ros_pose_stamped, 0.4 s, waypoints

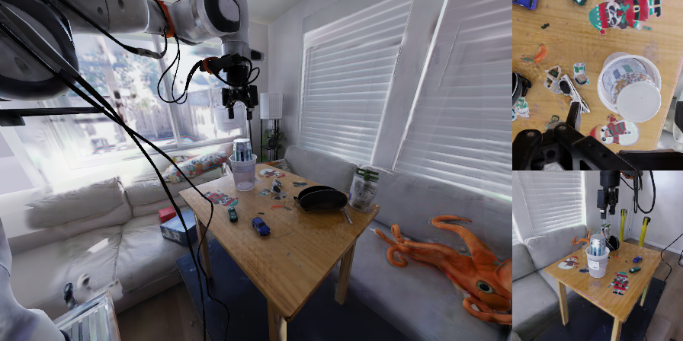R 600 100 295, 0 0 -100, -8 100 0, 88. Camera 202 -386 358, 64 66 -39, 71 -70 -3
pose: {position: {x: 0.5996, y: 0.1004, z: 0.2952}, orientation: {x: 0.038, y: -0.999, z: 0.000, w: 0.002}}
gripper: {position: 0.0876}

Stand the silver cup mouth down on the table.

pose: {position: {x: 0.6245, y: 0.1331, z: 0.2574}, orientation: {x: -0.039, y: -0.999, z: 0.000, w: -0.001}}
